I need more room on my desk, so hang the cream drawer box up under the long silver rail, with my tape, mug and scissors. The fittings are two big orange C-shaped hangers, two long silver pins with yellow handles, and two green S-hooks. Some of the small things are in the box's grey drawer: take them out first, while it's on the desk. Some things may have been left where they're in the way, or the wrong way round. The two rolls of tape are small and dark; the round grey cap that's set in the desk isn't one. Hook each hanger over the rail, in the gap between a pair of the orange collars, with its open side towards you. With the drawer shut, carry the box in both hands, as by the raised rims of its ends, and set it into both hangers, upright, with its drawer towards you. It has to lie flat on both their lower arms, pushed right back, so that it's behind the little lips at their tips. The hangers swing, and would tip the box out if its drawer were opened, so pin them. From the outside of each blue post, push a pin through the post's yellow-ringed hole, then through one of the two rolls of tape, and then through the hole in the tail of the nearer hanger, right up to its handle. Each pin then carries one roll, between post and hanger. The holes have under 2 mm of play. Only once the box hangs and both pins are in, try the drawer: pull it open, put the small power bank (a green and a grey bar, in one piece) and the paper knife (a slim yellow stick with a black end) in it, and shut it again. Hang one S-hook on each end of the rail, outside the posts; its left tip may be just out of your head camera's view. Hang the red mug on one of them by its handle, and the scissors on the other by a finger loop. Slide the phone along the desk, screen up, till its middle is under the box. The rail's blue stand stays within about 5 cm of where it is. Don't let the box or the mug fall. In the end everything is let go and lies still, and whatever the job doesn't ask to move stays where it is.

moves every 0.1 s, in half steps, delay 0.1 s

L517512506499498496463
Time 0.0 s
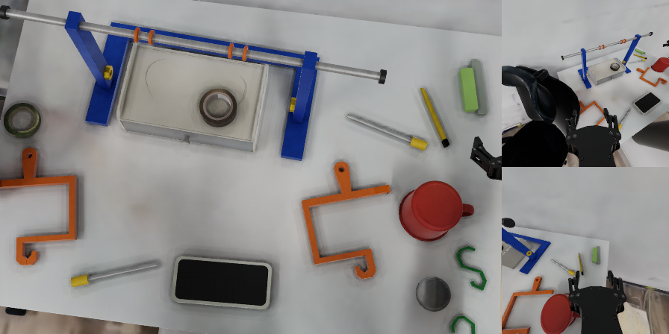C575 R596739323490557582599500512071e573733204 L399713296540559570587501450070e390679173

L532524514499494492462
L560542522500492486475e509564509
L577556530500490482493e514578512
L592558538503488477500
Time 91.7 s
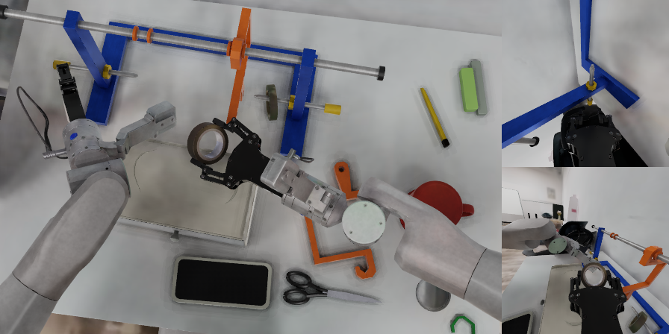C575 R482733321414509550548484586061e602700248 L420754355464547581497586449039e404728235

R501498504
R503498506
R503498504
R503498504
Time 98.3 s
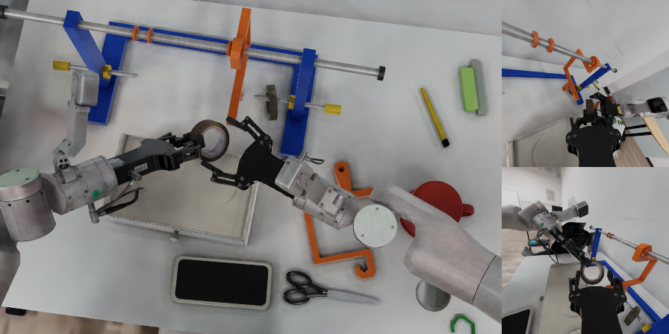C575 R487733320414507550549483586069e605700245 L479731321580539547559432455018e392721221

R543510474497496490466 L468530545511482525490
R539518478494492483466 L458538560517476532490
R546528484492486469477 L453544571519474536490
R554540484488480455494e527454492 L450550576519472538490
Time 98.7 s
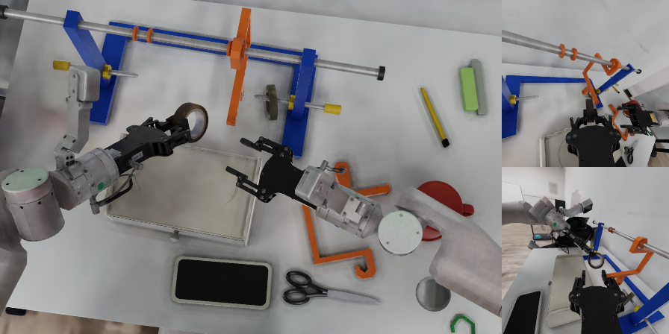C575 R495736315413518546543482589038e611694241 L471739331562548562578451460018e393721223

R563540489487478449500e522454499 L452550575519470538490
R563538491487476449500 L455548571517472536490
R563540491487476447500 L466538559514478528490
R566542495486476445500 L471532550511482525490
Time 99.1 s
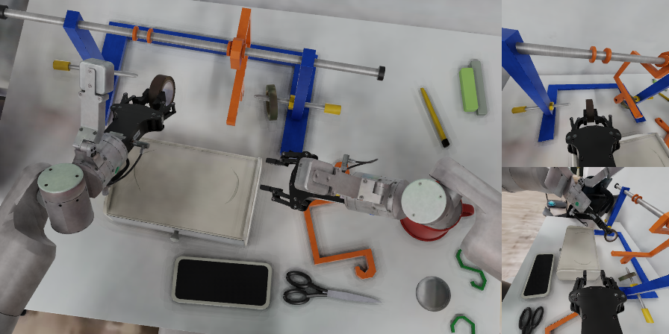C575 R508747310420554526519482596035e615685242 L459750347533552579595480474018e397724228

R564542493487476447500 L479524537509486519490
R560542494487476447500 L486518528508490513490
R555540492487476449500 L492506517505494505490
R548534493488476455500e464484549 L499502506
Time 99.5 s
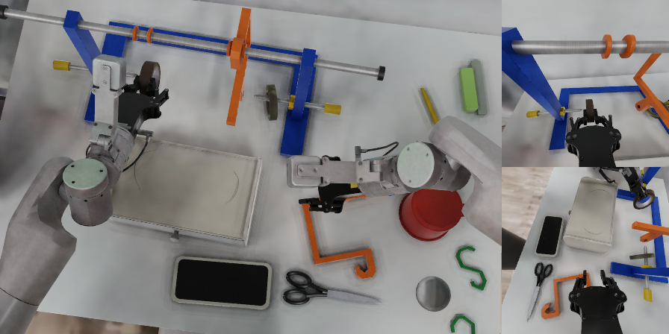C575 R522758307445583505496491599035e612678250 L455755354519550585598494482018e400726231

R536528495491482465500e469494539 L500496502
R524522497492488475500
R512512496496494486500
hold
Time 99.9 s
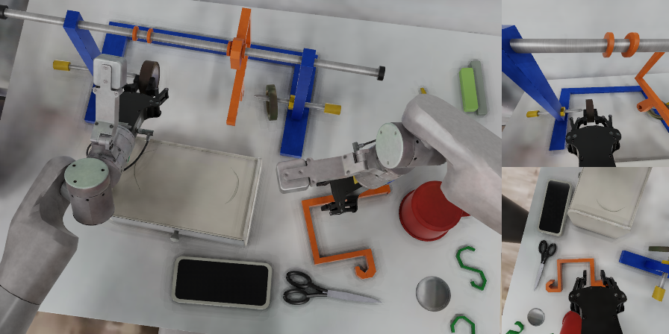C575 R530763306466594495483500599035e606675257 L455755354518550585598494482018e401727232

hold
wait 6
L492498501494500501490
L484496502490498501490
L477492507
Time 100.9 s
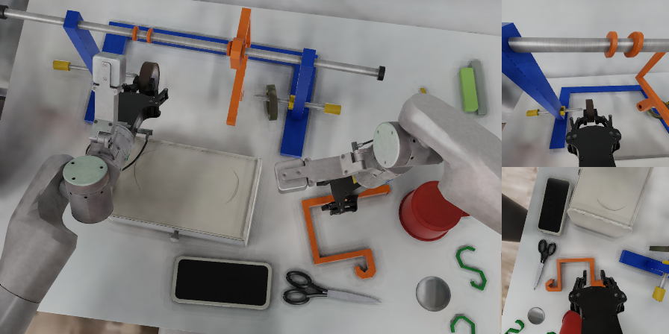C575 R530763306467594494483500599035e606675258 L454755354518553583598494483018e401727232

L477496507
L478502503
L486504500
L488506500
